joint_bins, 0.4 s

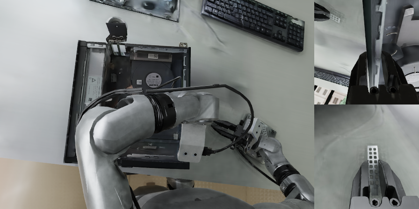R joints -3 -64 46 26 57 -37 51, 225 -210 31, 49 76 -42, 83 -55 -3, 13. L joints -111 31 -94 -3 -8 -13 -61, 244 -55 151, 13 -26 -96, 10 96 -25, 19. Camera 152 200 700, 19 -31 -93, -6 -95 30

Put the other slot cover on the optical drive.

193 118 95 107 139 114 92 19 130 110 123 138 130 134 124 0
